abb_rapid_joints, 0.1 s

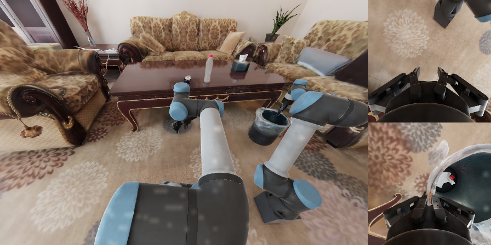R joints -215 -61 75 -104 -90 -251, 639 -539 339, 0 0 -100, -58 82 0, 5. L joints -187 -110 115 -95 -90 138, 355 341 434, 1 0 -100, -58 82 0, 51. Camera -164 346 972, 74 -3 -68, -3 -100 1
T_ROB_R: MoveAbsJ [-215.3,-60.7,75.2,-104.5,-90.0,-250.5], vmax, fine, tool0;
T_ROB_R: g_MoveTo 5.4;
T_ROB_L: MoveAbsJ [-186.9,-110.4,115.1,-94.8,-90.2,138.0], vmax, fine, tool0;
T_ROB_L: g_MoveTo 51.1;

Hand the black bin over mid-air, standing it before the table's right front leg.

T_ROB_R: MoveAbsJ [-220.3,-51.2,62.0,-100.6,-90.1,-255.5], vmax, fine, tool0;
T_ROB_R: g_MoveTo 0.0;
T_ROB_L: g_MoveTo 51.3;
